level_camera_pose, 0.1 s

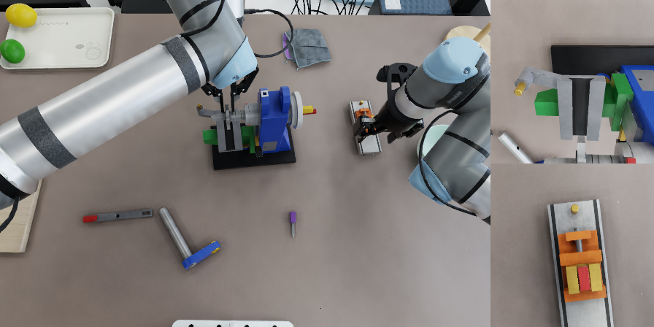R 333 714 327, 0 100 1, 100 0 -2, 73. L -29 581 342, 4 85 -52, 100 1 10, 18. Camera 774, 1 94 34, 100 -1 0
R583678332500600501600500498073 L493645336504585448600501510018

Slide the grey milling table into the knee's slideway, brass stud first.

R584681331500600500600500508072 L493645336504585448599501510019
